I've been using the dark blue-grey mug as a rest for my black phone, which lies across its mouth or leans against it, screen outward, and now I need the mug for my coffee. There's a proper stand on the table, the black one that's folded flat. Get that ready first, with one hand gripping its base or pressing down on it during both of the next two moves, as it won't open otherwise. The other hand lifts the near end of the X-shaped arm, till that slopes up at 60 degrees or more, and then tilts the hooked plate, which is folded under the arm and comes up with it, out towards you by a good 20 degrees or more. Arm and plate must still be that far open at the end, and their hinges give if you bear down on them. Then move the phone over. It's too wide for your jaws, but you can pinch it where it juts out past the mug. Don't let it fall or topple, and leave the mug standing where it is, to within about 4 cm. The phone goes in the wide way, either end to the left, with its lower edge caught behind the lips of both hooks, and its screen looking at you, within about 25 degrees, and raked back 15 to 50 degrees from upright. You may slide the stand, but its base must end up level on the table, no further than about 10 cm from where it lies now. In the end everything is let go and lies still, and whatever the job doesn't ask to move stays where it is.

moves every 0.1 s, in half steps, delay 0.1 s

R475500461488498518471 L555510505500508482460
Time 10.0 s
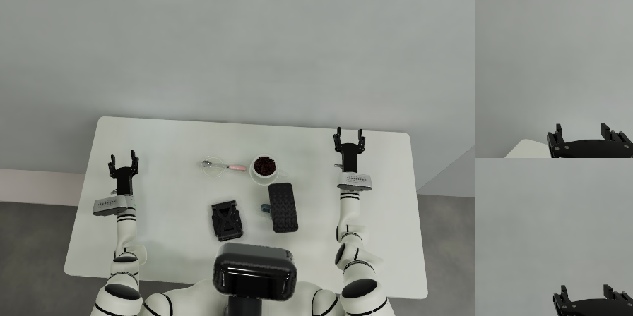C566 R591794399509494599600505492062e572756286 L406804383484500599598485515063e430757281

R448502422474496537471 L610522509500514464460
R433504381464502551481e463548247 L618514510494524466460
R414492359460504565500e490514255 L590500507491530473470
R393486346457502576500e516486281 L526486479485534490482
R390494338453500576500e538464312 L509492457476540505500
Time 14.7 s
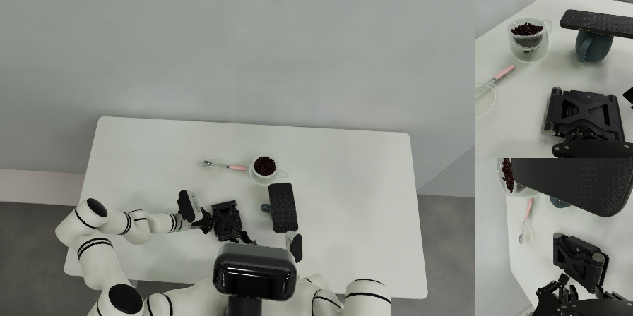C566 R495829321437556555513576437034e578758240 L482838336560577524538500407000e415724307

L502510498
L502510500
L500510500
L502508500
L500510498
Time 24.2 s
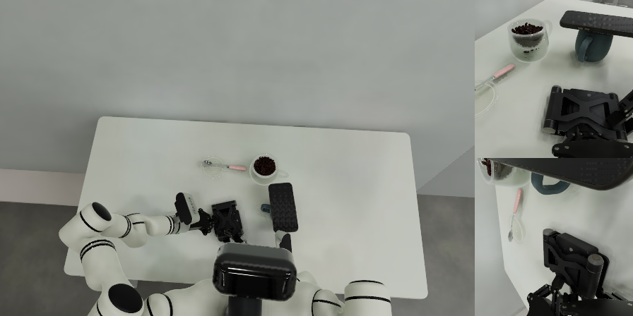C566 R488839323437555554514577438034e574762250 L482840336563574525537500407000e416728306

L481516492497500506500
L481516492497500506500
L483516492499500506500
L483516492499500506500
L483516492499498506500
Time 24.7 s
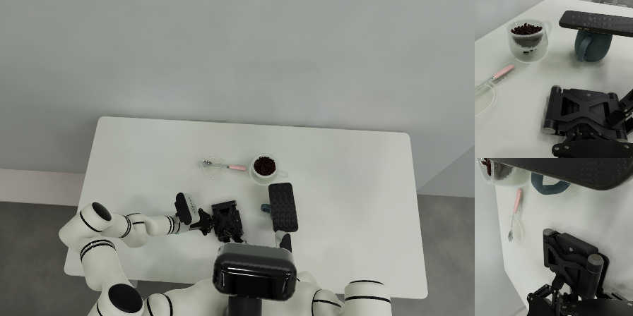C566 R488839323437555554514577438034e574762250 L482840336563574525537500407000e416728306

L483516492497500506500
L481516490497498506500
L483516492499502506500
L483516492497498504500
L483516492499500506500
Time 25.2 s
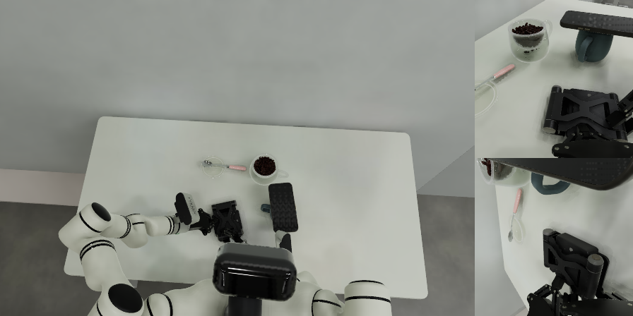C566 R488839323437555554514577438034e574762250 L482840336563574525538499407000e416728306

L483516492499500506500
L483516492497500506500
L483516492497500506500
L483516492499500506500
L483516492499500506500
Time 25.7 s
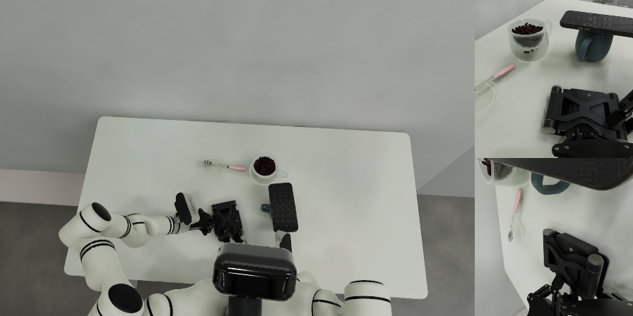C566 R488839323437555554514577438034e574762250 L482840336563574525538500407000e416728306

L483516492497500506500
L483516492497500506500
L483516492499500506500
L483516492499500506500
L483516490497500506500
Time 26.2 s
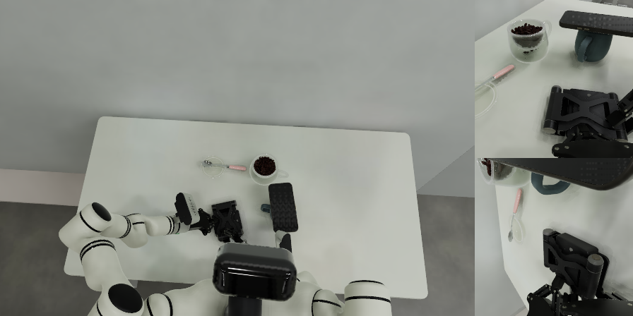C566 R488839323437555554514577438034e574762250 L482840336563574525537500407000e416728306

L483516492497500506500
L483516492499500506500
L483516492499500506500
L483516490497498506500
L483516490497498506500
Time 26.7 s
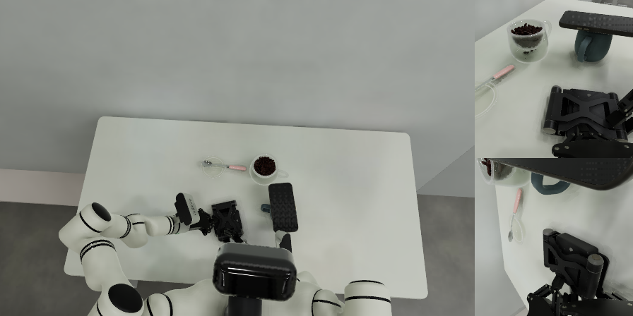C566 R488839323437555554514577438034e574762250 L482840336563574525537500407000e416728306

R500498504 L481516492497500506500
R501498508 L481516492497500506500
R499490510 L483516492499502506500
R499484512 L483516490
R498474514 L483516490
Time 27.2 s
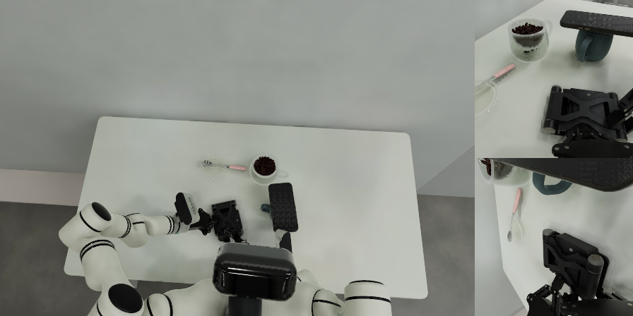C566 R488839324437556553515576437034e574762250 L482840336563574525538500407000e416727306

R496464517 L483516490
R494456521 L483516490
R493454525 L485516490499500506500
R492466521 L484516488497500506500
R494480513 L484516488497500504500
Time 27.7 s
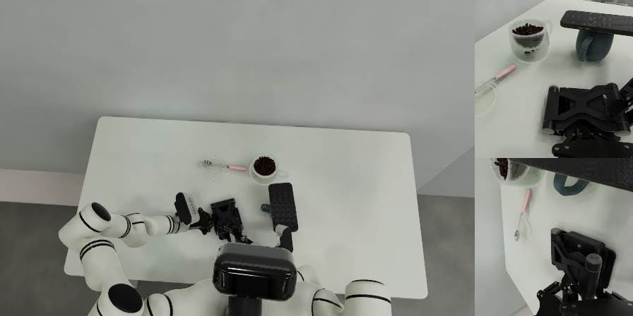C566 R488833326437557553516576437034e572761246 L481840337562574526538501407000e416728306

R495488509 L484516488
R495488509 L486516488497500506500
R495488509 L486516488497500506500
R497490508 L486516488497500504500
R499494506 L486516488
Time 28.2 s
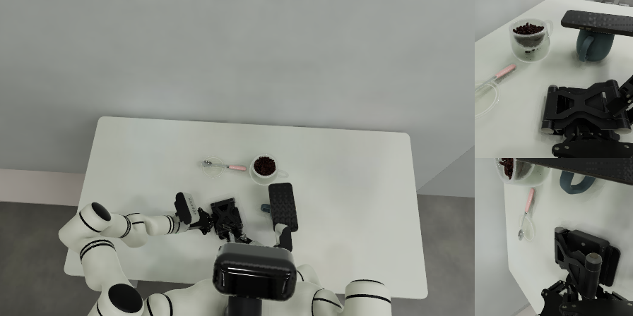C566 R487832326437556553515576437034e572761245 L481840337562574526538500407000e416727306

R500496504 L486516488499502506500
R500496504 L486516486499502506500
R500498502 L484516486497500504500
L484516486497500504500
L486516488497500506500
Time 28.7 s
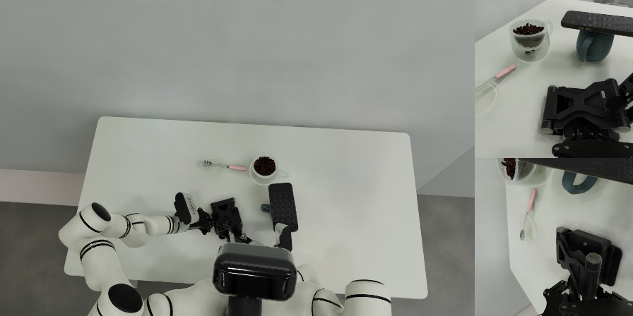C566 R487831327437556554514577437034e572761245 L481840337563573526538500407000e416728306

L486516488497500506500
L486516488497500506500
L486516488497500506500
L486516488497500504500
L486516488
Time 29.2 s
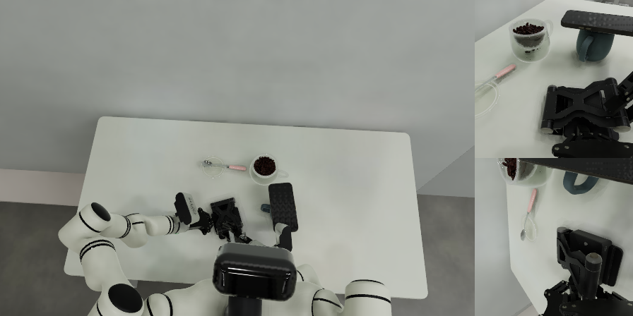C566 R487831327437555554514577438034e572761246 L481840337562574526538500408000e416728306

L486516488499502506500
L486516488497502506500
L484516488497500506500
L484516488499502506500
L484516488497500504500
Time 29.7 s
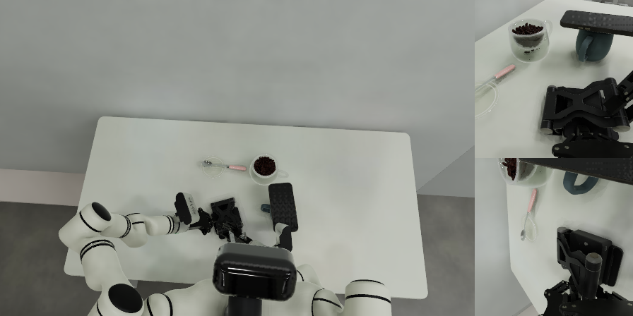C566 R487831327437555554514577438034e572761246 L481840337562574526537501407000e416727306

L484516488497500504500
L486516488499500506500
L486516488499500506500
L484516488497500504500
L485516490497500504500
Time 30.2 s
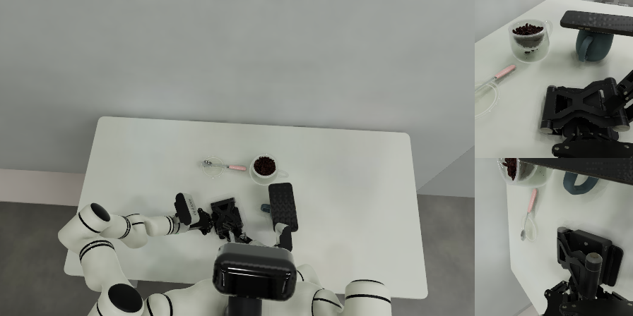C566 R487831327437555554514577438034e572761246 L481840336563574526538501407000e415728306

L487516490497502506500
L487516490497500506500
L487516490499500506500
L487516490497500506500
L485516490497500506500
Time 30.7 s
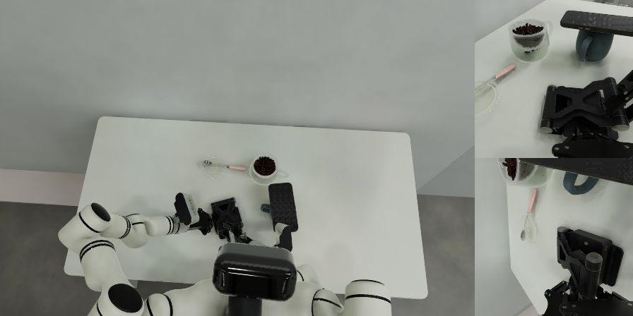C566 R487831327437555554514577438034e572761246 L481840336563574526538500407000e416728306

L485516490499502506500
L485516490497500506500
L485516490497500504500
R500506498500494500500 L485516490
R499510494500488500500 L487516490499502506500
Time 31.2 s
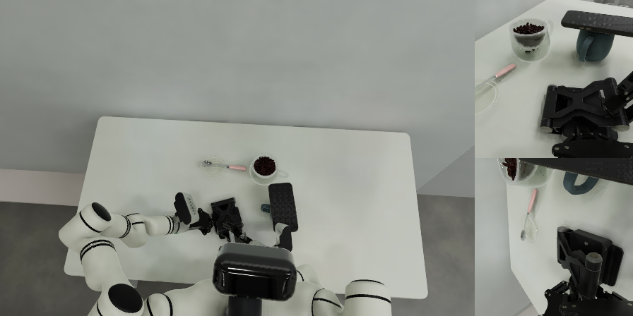C566 R487831327436555554514577438034e572761246 L481840336563574526538499408000e416727306

R504510498500490498500 L489512491499502506500
R502508504 L493508495497500506500
R500508504 L496502498497500506500
R500508504 L500496500
R499504506 L504496503
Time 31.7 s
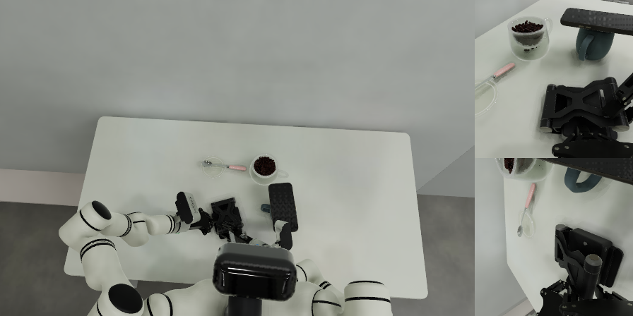C566 R487833327434556550518577438034e576762252 L481840336561575524538500407000e416727307

R497504506 L509498509
R498502504 L503504508
R500500504 L496510500
R500498504 L488512497
L481518492
